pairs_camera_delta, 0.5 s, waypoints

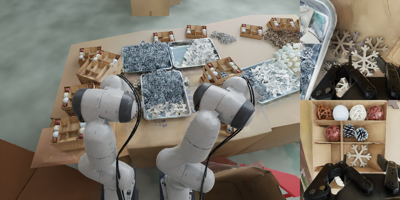R 507 125 1214, -24 51 83, 14 -83 55, 71. L -132 93 1268, 10 54 84, -86 47 -20, 60. Camera 1142, -2 -54 -84

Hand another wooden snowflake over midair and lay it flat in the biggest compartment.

R: position x=-17 y=-36 z=-53 rotation rx=+1.4 ry=-3.8 rz=+2.4 grip=+17 | L: position x=+19 y=-39 z=-75 rotation rx=+0.2 ry=+5.0 rz=-1.7 grip=-40
